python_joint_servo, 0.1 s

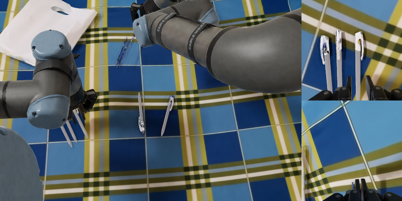R joints -68 -136 -78 -34 111 49, 770 -32 35, 19 46 -87, -34 -80 -50, 6. L joints -91 -103 -124 -44 90 -26, 458 160 22, 0 0 -100, 40 -91 0, 24. Camera 2 -2 844, 51 -5 -86, -9 -100 1
right.servo_j([-1.181, -2.369, -1.365, -0.597, 1.937, 0.851])
right.gripper.move(0.006)
left.servo_j([-1.591, -1.789, -2.162, -0.768, 1.570, -0.446])
left.gripper.move(0.024)

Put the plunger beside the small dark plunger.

right.servo_j([-1.201, -2.361, -1.335, -0.639, 1.944, 0.831])
right.gripper.move(0.000)
left.servo_j([-1.591, -1.748, -2.143, -0.826, 1.570, -0.446])
